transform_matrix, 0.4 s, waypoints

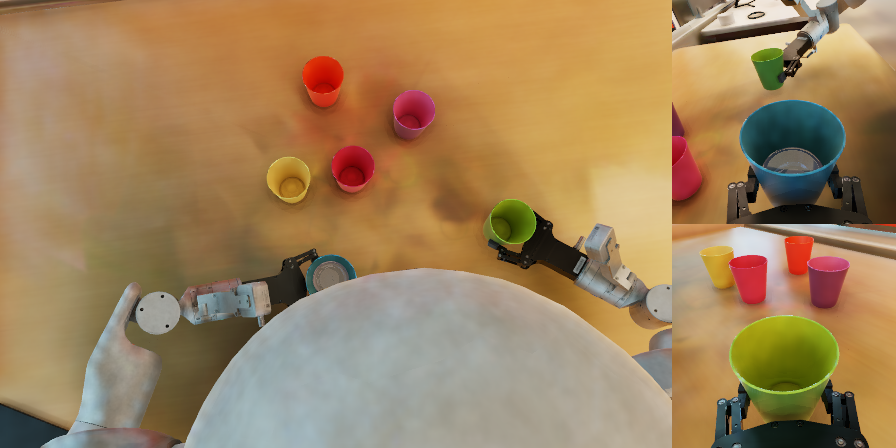R 244 -288 65, 64 73 -25, 75 -66 -1, 63. L 192 36 120, 9 -96 -26, -99 -6 -11, 63. Camera 121 30 925, 19 -2 -98, -13 -99 0
right matrix: 0.169 0.753 0.636 0.244 0.183 -0.658 0.731 -0.288 0.969 -0.007 -0.249 0.065; gripper: 0.063
left matrix: -0.087 -0.992 0.087 0.192 -0.266 -0.061 -0.962 0.036 0.960 -0.107 -0.258 0.120; gripper: 0.063

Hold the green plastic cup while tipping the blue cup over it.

right matrix: 0.178 0.725 0.665 0.248 0.180 -0.688 0.703 -0.328 0.967 -0.006 -0.253 0.056; gripper: 0.046
left matrix: 0.005 -0.996 0.092 0.167 -0.261 -0.090 -0.961 0.069 0.965 -0.019 -0.260 0.072; gripper: 0.046
